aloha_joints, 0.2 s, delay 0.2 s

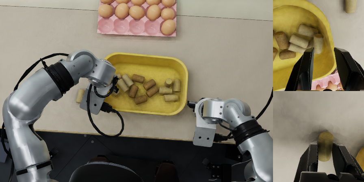R joints -59 -63 60 8 -45 -54 49, 276 -186 17, 16 0 -99, 0 100 0, 19. L joints -103 45 -96 20 17 -58 -65, 308 90 86, 16 9 -98, 26 96 13, 28. Camera 85 -27 904, 25 3 -97, 13 -99 0
[-1.805, 0.783, -1.672, 0.348, 0.301, -1.010, -1.133, 0.35, -1.032, -1.106, 1.047, 0.138, -0.791, -0.948, 0.859, 0.24]

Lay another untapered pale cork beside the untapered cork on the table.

[-1.828, 0.662, -1.674, 0.486, 0.357, -1.086, -1.115, 0.35, -1.036, -1.112, 1.047, 0.134, -0.772, -0.955, 0.873, 0.42]
